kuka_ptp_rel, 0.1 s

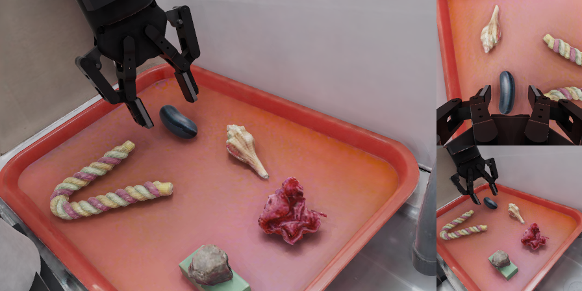R joints -16 2 29 -169 -51 158 112, 272 60 50, 0 -28 -96, -100 7 -2, 52. Camera 72 -393 362, 38 68 -62, 76 -61 -21

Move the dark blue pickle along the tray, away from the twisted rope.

PTP_REL {A1 0.29, A2 0.29, A3 -0.31, A4 0.16, A5 -0.17, A6 -0.10, A7 0.07}
GRIP(51.7)
